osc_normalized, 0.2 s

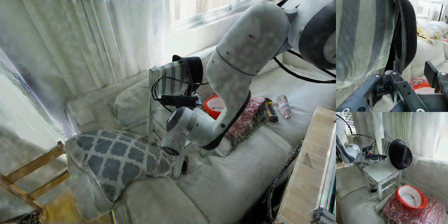R 642 46 399, 41 -91 1, -91 -41 9, 42. Camera 269 573 884, 52 -51 -69, -74 -67 -7

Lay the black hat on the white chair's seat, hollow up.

[0.001, -0.002, 0.002, 0.001, -0.003, -0.003, 0.06]
